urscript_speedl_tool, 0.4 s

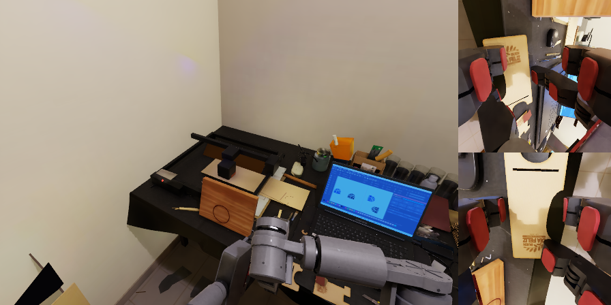R 166 799 423, 18 94 30, -37 34 -86, 106. L 101 740 454, 44 57 69, 30 -82 49, 106. Base. Camera 802, -1 56 83, 100 1 0

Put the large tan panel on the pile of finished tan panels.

speedl(in_tool([0.000, 0.000, 0.000, 0.00, 0.00, 0.01]), a=5) # right
rq_move(37) # right
speedl(in_tool([0.000, 0.000, 0.000, 0.00, 0.00, 0.00]), a=5) # left
rq_move(0) # left
set_base([0.000, 0.000, 0.000])
